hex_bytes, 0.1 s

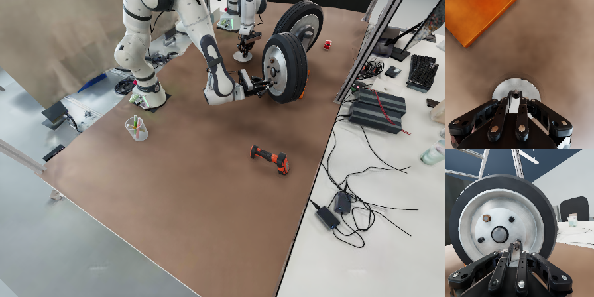R 236 696 880, 95 1 30, 30 20 -93, 20. L 142 820 1363, 0 100 -1, -87 0 -48, 21. Camera 863, -2 83 56, 100 2 0

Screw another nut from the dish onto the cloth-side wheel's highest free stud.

8018037FD800800800FF78048017DC800800800FEE
